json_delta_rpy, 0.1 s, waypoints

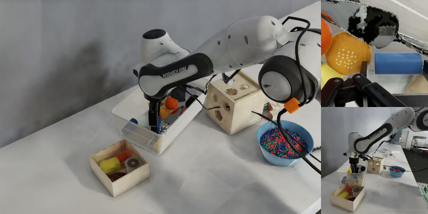R 670 113 31, 0 0 -100, -71 70 0, 73. Camera -175 748 993, 60 -47 -65, -61 -79 0

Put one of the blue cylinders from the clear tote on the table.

{"arm": {"position": {"x": -0.8, "y": 0.5, "z": 2.2}, "rotation": {"roll": 0.3, "pitch": 0.0, "yaw": 0.0}, "grip": 0.22}}
